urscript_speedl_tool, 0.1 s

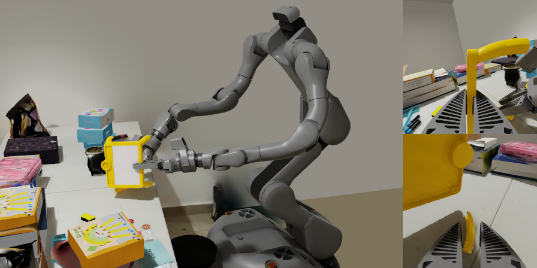R -334 850 1719, -54 64 -55, -71 0 70, 42. L -255 724 1618, -98 14 12, 14 20 97, 13. Base. Camera 881, 0 34 94, 100 0 0

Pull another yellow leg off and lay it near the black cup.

speedl(in_tool([0.062, -0.042, -0.104, 0.14, 0.09, -0.03]), a=5) # right
rq_move(165) # right
speedl(in_tool([0.000, 0.000, 0.000, 0.00, 0.00, 0.00]), a=5) # left
rq_move(255) # left
set_base([0.000, 0.000, 0.00])
